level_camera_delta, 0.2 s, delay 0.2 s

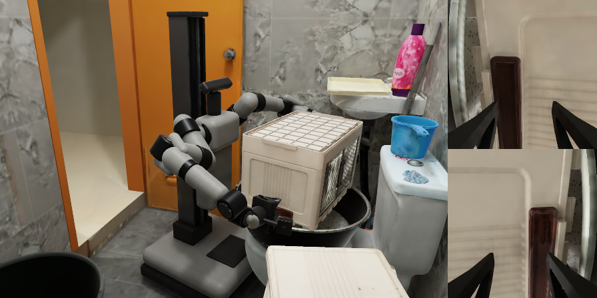R 167 557 982, 66 13 74, -9 99 -9, 51. L 443 573 1383, -46 12 -88, -6 -99 -11, 52. Base. Camera 1189, 0 34 94, 100 0 0

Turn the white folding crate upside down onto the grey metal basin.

R493498494501504501502 L506493507499495501502 B500500500
